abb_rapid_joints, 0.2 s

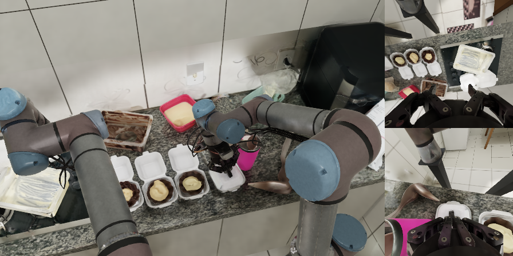R joints 111 -76 111 -101 -97 12, 346 -61 81, -32 -26 -91, -23 95 -19, 0. L joints 101 -107 108 -110 -97 21, 419 492 349, 33 -6 -94, 17 98 0, 88. Camera -294 231 1214, 61 -15 -78, -23 -97 0
T_ROB_R: MoveAbsJ [111.2,-76.2,110.6,-100.7,-97.0,12.1], vmax, fine, tool0;
T_ROB_R: g_MoveTo 0.2;
T_ROB_L: MoveAbsJ [101.1,-106.9,108.3,-109.7,-96.8,21.0], vmax, fine, tool0;
T_ROB_L: g_MoveTo 87.6;

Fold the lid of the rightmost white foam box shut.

T_ROB_R: MoveAbsJ [112.0,-75.6,106.9,-97.1,-96.2,13.6], vmax, fine, tool0;
T_ROB_R: g_MoveTo 0.0;
T_ROB_L: g_MoveTo 87.4;
